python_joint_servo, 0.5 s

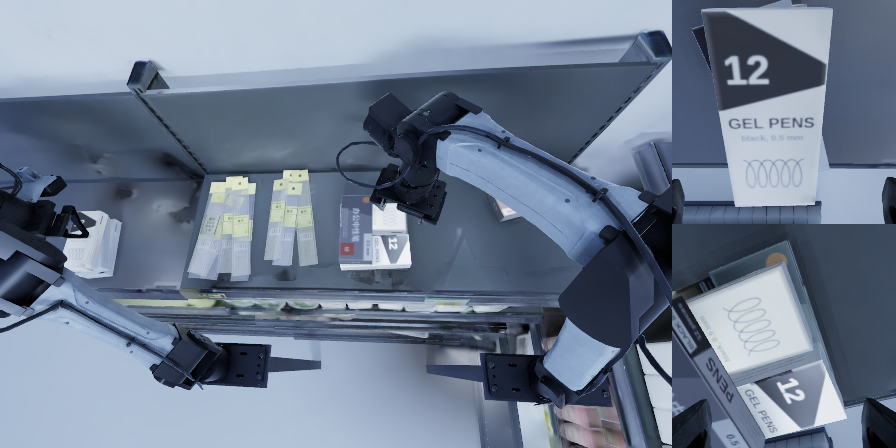R joints 40 111 98 -75 -4 61, 280 -58 132, -1 9 -100, -36 -93 -8, 71. L joints 55 125 116 -82 0 53, 239 656 115, -2 -2 -100, 3 -100 1, 97. Camera 11 -2 710, 38 11 -92, 4 -99 -10
right.servo_j([0.705, 1.933, 1.710, -1.301, -0.074, 1.072])
right.gripper.move(0.071)
left.servo_j([0.965, 2.186, 2.029, -1.431, -0.003, 0.931])
left.gripper.move(0.097)

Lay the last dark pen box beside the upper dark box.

right.servo_j([0.288, 1.719, 1.356, -1.074, -0.034, 1.330])
right.gripper.move(0.082)
left.gripper.move(0.098)
